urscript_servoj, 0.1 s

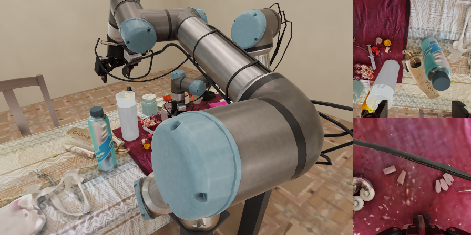R joints 96 -73 120 -137 -90 34, 470 -67 20, -1 0 -100, 47 88 0, 9. L joints 73 -127 112 -103 -83 -17, 371 314 425, 47 -1 -88, -3 100 -2, 87. Camera -324 626 688, 66 -56 -50, -65 -76 0
servoj([1.6725, -1.2667, 2.1017, -2.3954, -1.5716, 0.5969]) # right
rq_move(230) # right
servoj([1.2799, -2.2087, 1.9499, -1.7900, -1.4405, -0.2906]) # left
rq_move(0) # left

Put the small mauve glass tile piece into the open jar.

servoj([1.6692, -1.3898, 2.0066, -2.1800, -1.5717, 0.5811]) # right
rq_move(255) # right
